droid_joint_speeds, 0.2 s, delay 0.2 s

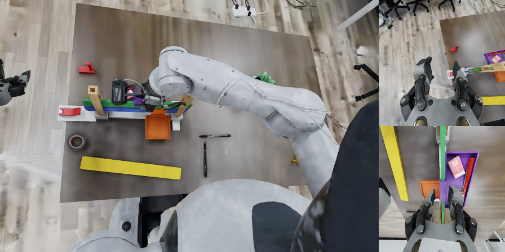R joints 1 -98 -9 -61 -6 -18 67, 403 162 157, 0 26 -97, 100 -1 0, 31. L joints -33 20 35 -108 12 -10 -24, 434 490 270, 82 -16 -56, -19 -98 0, 47. Camera 141 208 875, 24 -26 -94, -6 -96 26

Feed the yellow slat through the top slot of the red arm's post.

[0.10, 0.16, -0.01, -0.64, 0.09, 0.60, 0.27, 0.74, 0.00, 0.00, 0.00, 0.00, 0.00, 0.00, 0.00, 0.61]
